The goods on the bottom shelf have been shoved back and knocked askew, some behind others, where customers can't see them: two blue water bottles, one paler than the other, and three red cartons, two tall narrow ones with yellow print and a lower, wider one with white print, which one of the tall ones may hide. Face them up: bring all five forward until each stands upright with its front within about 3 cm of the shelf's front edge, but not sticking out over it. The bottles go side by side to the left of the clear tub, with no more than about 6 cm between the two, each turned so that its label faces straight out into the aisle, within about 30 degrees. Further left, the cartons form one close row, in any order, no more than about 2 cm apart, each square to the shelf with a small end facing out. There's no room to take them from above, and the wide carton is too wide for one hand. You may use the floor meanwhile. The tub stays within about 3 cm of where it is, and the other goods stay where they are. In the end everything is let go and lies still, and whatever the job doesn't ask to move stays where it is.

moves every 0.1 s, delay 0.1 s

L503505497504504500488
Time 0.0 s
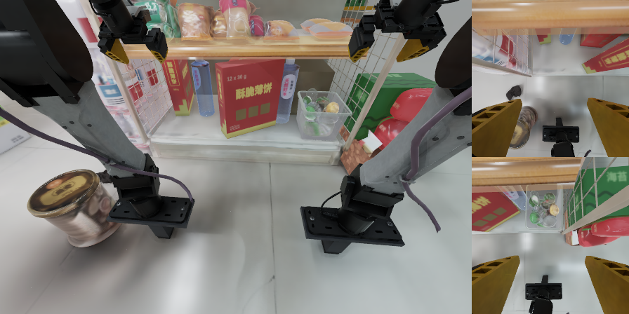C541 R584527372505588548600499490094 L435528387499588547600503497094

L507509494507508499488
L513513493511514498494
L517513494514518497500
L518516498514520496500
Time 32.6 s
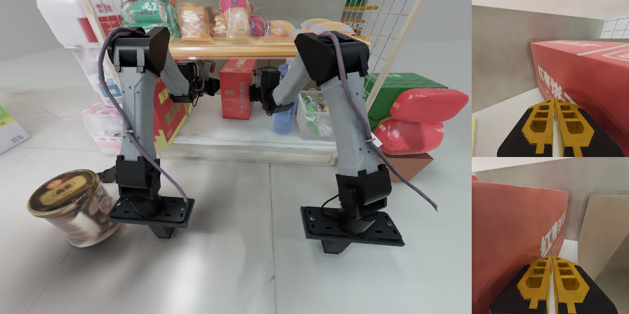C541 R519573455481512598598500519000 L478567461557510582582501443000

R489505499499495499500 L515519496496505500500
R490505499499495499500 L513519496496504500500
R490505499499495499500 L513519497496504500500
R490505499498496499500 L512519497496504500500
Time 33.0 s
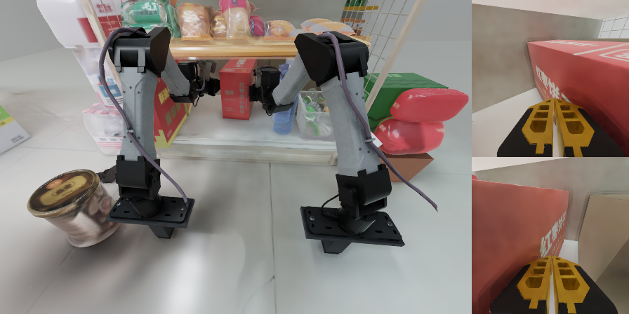C541 R519573455481512597598500519000 L479567461558510581581501442000

R490505498498496499500 L512518497496504500500
R491504498499496499500 L510515496497503500500
R491504498499496499500 L509510496497503500500
R492504498499497499500 L509507496498503500500
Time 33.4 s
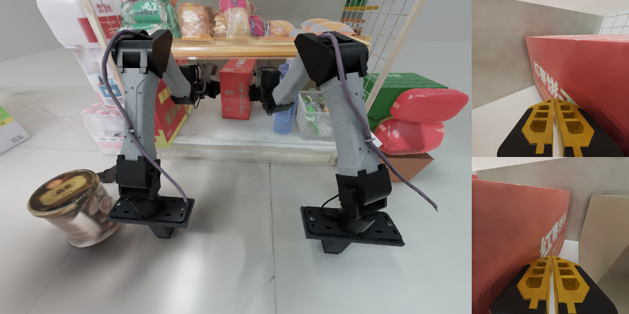C541 R519573456480512597598500520000 L480571461559512580581500441000

R492504498499497499500 L509504496499503500500
R492504498499497500500 L508504496499503500500
R492504498499497500500 L507504496499503500500
R492504498499497500500 L507504497499503500500
R485504496499495500500 L513504494499505500500
R479503494499493500500 L519504491499507500500
R472501491499490500500 L525502488499509500500
R465500489499488501500 L531502484499512499500
R459498485500486501500 L536500479499514499500
R453495481501484501500 L541498475499516498500
R453494476501484501500 L539496470500515498500
R453492471501484501500 L537494464500515498500
R453492464501484501500 L535494458500515498500
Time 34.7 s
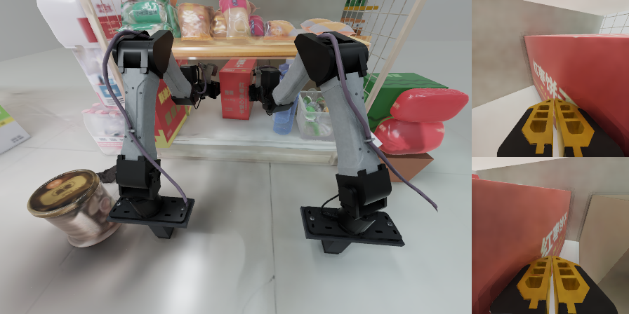C541 R519573455480511597598499521000 L480571461558512581581499442000

R452491458501484501500 L533493453500516499500
R450491453500484501500 L531493450500516499500
R448490451501484501500 L528491449501516499500
R446489448501483502500 L525490448501515499500
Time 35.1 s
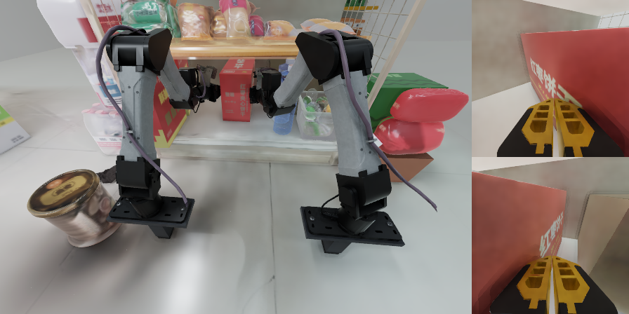C541 R519573450480512597598499520000 L480572453558513580581497442000

R445488446501483502500 L523488448502515499500
R446487454501482502500 L524487458503515499500
R446486454501482502500 L523486458503514499500
R445486450502481503500 L520485455503514499500
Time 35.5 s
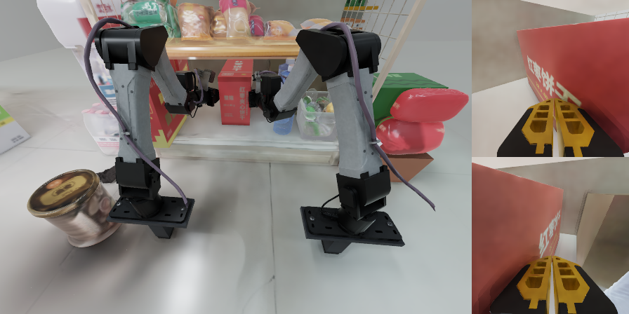C541 R518574443482513598598498518000 L479573445558514580581496442000

R446485454502481503500 L521485459503514499500
R446485454502481503500 L520483460504514499500
R445484453502480503500 L518483460505514499500
R446484456502480504500 L518482462505514499500
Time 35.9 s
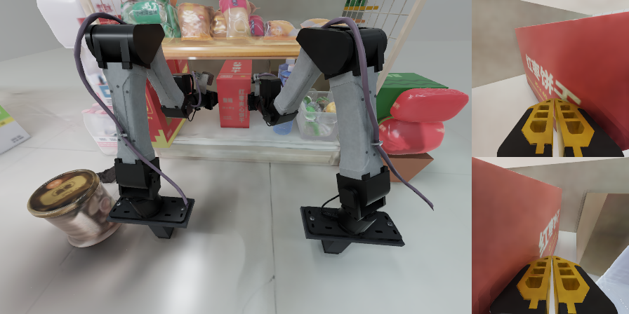C541 R517574436482513598598498518000 L478573438558515580581495442000

R447483458502480504500 L518481465505514499500
R447483459503480504500 L518481466506513499500
R448483459503480504500 L518481466506513499500
R449483463503480504500 L519480470506514499500
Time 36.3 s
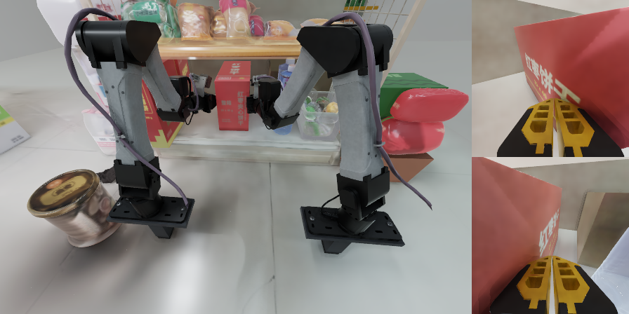C541 R516575431482513597598497518000 L477574432558516580581495442000

R450482465503480504500 L519480473506514499500
R450482465503480504500 L519480473506514499500
R450482464503480504500 L519480472506514499500
R450482465503480504500 L519479473506513499500
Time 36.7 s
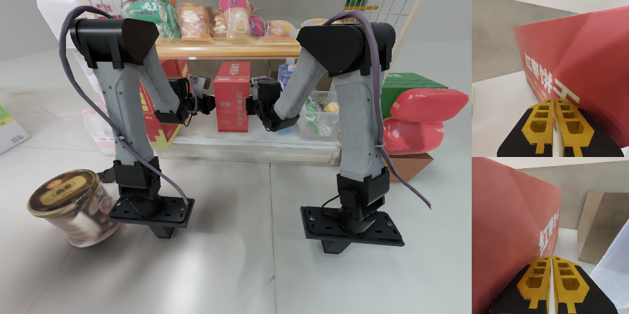C541 R515575428482513597598498518000 L476574429558516580582495442000

R451482466503480504500 L519479474506513499500
R451482468503480504500 L519479475506514499500
R451482470503480504500 L520479478507514499500
R452481471503480504500 L520479480507514499500
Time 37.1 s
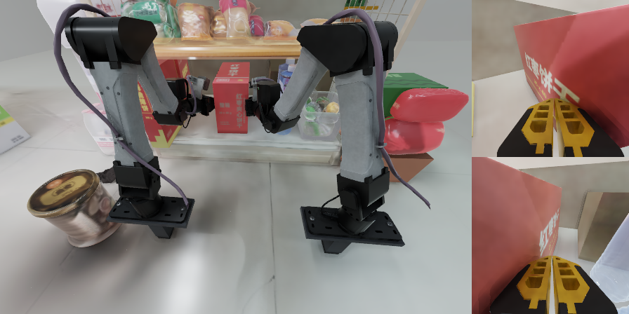C541 R515575426482513597598497518000 L476574427557516580582495443000

R452481472503480504500 L520479480507514499500
R452481472503480504500 L520479480507514499500
R452481472503480504500 L520479480507514499500
R452481472503480504500 L520479480507514499500
R452481472503480504500 L520479480507514499500
R452481472503480504500 L520479480507514499500
R451481468503480504500 L518479476507514499500
R450481463503481504500 L517479472506515498500
R449481460503482504500 L515479469506515498500
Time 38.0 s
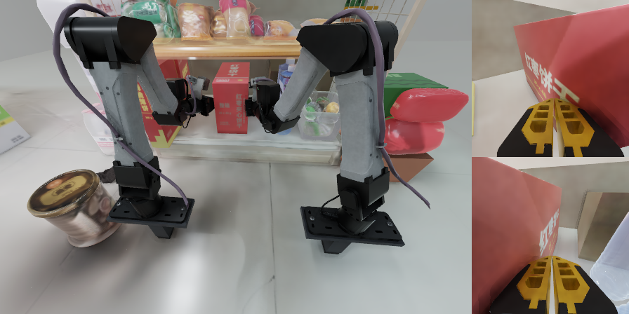C541 R514575425483514598598497518000 L476574426557516580582495443000

R449481460503482504500 L515479469507516498500
R450481460503482505500 L516479469507516499500
R451481461503482505500 L517479469507517499500
R452481463503482505500 L518478470507517499500
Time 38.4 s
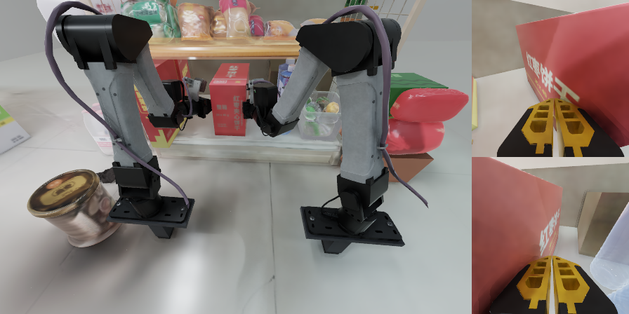C541 R512575420484514598599497516000 L473574422558517580581495442000

R453480465503482505500 L518478471507516499500
R456481469503482505500 L518478475507516499500
R460481473504482505500 L519478478507515499500
R474483478503484504500 L514479483507512499500
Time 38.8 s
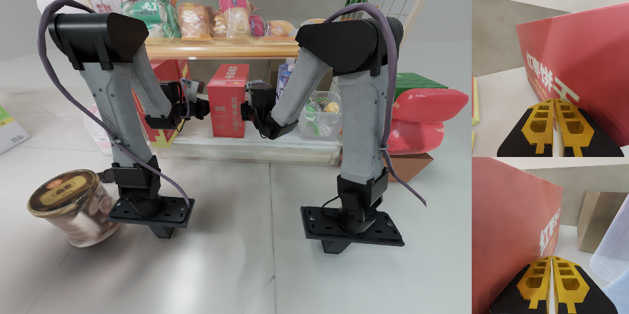C541 R511575417485514598599497515000 L473574420559517579581494441000

R487485482503487504500 L508480486507509499500
R498487486502489503500 L501481490507506500500
R509489491502492502500 L494482494507503501500
R513489489502495502500 L488482492507501501500
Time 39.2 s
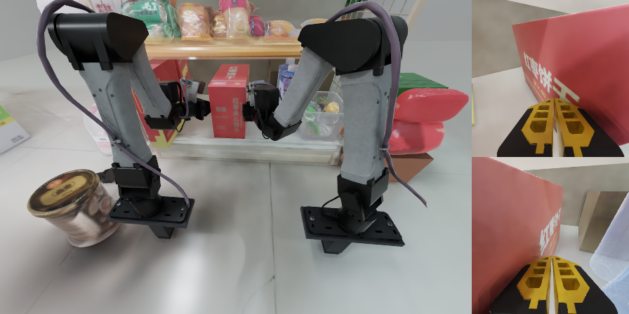C541 R512575416481514597598498519000 L474574419562517577578494438000

R517489486502499502500 L483483489507499501500
R521488479502504502500 L479481477507495501500
R523486474503508502500 L478480467506491501500
R526483473504514502500 L472479465505486502500
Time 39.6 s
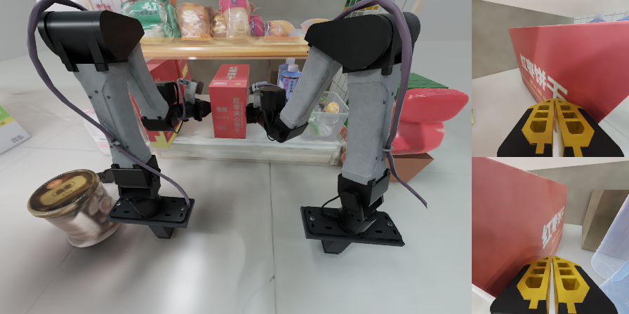C541 R514575413475515596597498525000 L474572413564515575576495436000

R528482473505520502500 L466480470505481502500
R529481474506524502500 L451485472502476503500
R534482475505528502500 L437489473500473504500
R537483475505530502500 L428488471501472504500
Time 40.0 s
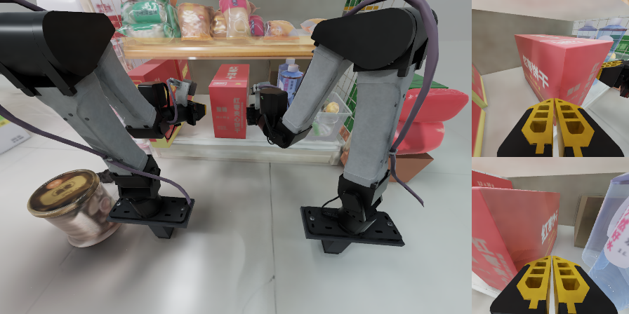C541 R516572405487511599599496513000 L466568398555518582583494445000

R539482474505531502500 L428487469502472505500
R541485473505531502500 L431489466502474506500
R541485472505531502500 L436489465502477507500
R541485470505531502500 L442490469503480507500
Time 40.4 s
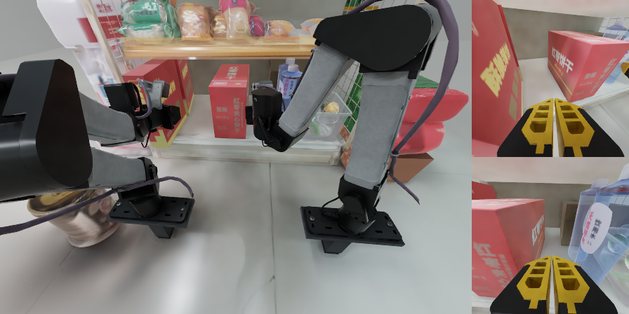C541 R520569401506507600600495494000 L447565388534523591594493467000

R541484469505531502500 L448489472504483507500
R540483469506530502500 L450489480504485507500
R539483469506530502500 L451486486506486508500
R535487472504526501500 L458485493506489508500
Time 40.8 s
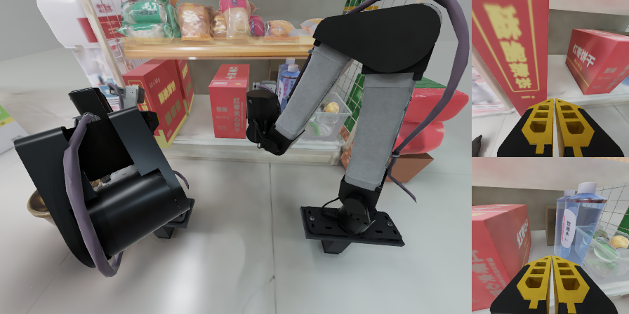C541 R525565395527502596596497473000 L431565380516525596599493485000

R532491475502523500500 L464490497505490507500
R526493481501518500500 L474490499504492507500
R521496485501513500500 L481491498503493506500
R517497488501510501500 L484490497503494506500
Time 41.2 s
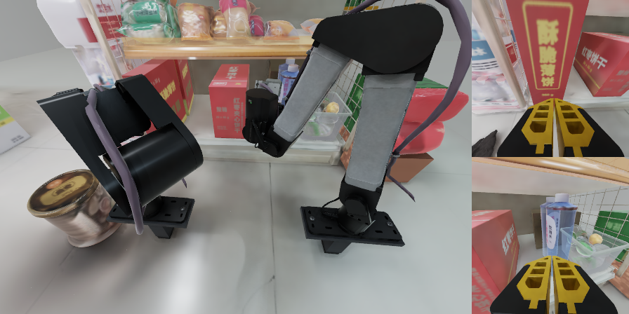C541 R530562390542499591591498458000 L424565379511523597599494490000

R514500489500508500500 L484490498503493507500
R513502490499507500500 L484490498502493507500
R512501491499506500500 L484491498502493507500
R511501492500505500500 L486492498502494506500
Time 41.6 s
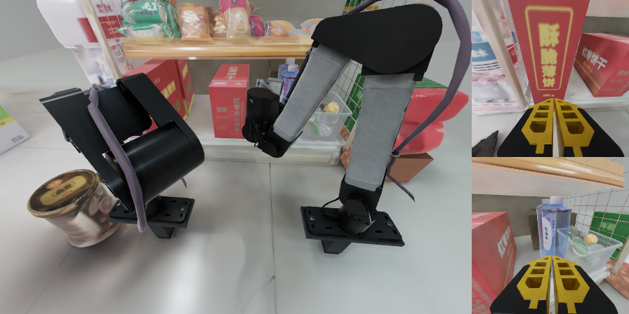C541 R532562390546499589589497454000 L423563379509521597600497491000

R509499493501504501500 L491497499501495504500
R506499495 L495498500500497502500
R503500497 L497500500
hold
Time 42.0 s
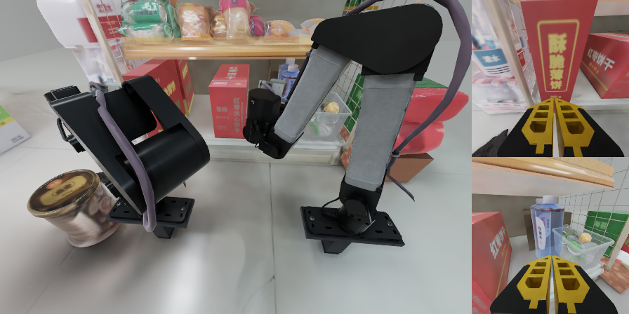C541 R534562388549499587587498451000 L421562378505521598600500495000

hold
hold
R499498501
hold
